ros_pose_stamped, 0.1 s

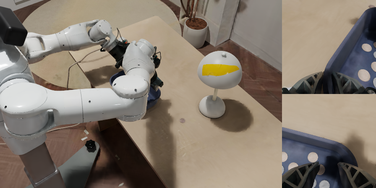R 537 -35 82, 29 8 -95, 27 -96 1, 33. L 560 130 47, 38 -60 -71, -83 -56 4, 11. Camera -43 -792 1086, 38 55 -74, 82 -57 0
right_pose: {position: {x: 0.5368, y: -0.0348, z: 0.0822}, orientation: {x: -0.979, y: -0.135, z: -0.152, w: 0.018}}
right_gripper: {position: 0.0333}
left_pose: {position: {x: 0.5601, y: 0.1296, z: 0.0470}, orientation: {x: 0.819, y: -0.426, z: 0.330, w: 0.194}}
left_gripper: {position: 0.0107}

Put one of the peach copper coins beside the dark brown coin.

right_pose: {position: {x: 0.5294, y: -0.0112, z: 0.0600}, orientation: {x: -0.976, y: -0.153, z: -0.152, w: 0.021}}
right_gripper: {position: 0.0334}
left_pose: {position: {x: 0.5601, y: 0.1293, z: 0.0470}, orientation: {x: 0.820, y: -0.426, z: 0.330, w: 0.194}}
left_gripper: {position: 0.0032}
